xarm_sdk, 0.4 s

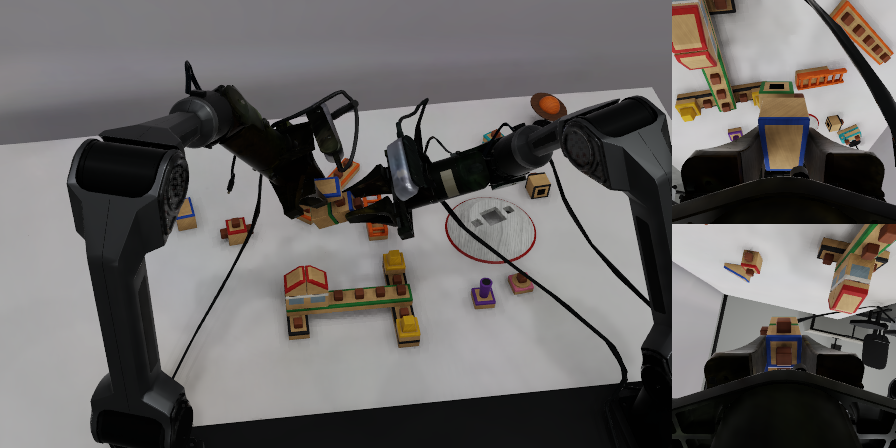R 363 32 160, 9 93 -37, -98 1 -22, 31. L 361 85 200, 20 -53 -83, 97 0 23, 31. Camera -489 151 1047, 68 -7 -73, -11 -99 0
right.set_servo_cartesian([363.1, 31.5, 160.1, -149.5, 64.6, -62.4])
right.set_gripper_position(267)
left.set_servo_cartesian([361.1, 85.0, 200.0, 164.5, 30.8, 82.0])
left.set_gripper_position(266)

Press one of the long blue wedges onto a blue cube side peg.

right.set_servo_cartesian([363.2, 31.5, 160.1, -149.4, 64.6, -62.4])
right.set_gripper_position(0)
left.set_servo_cartesian([356.5, 81.8, 198.7, 165.1, 31.2, 81.7])
left.set_gripper_position(0)
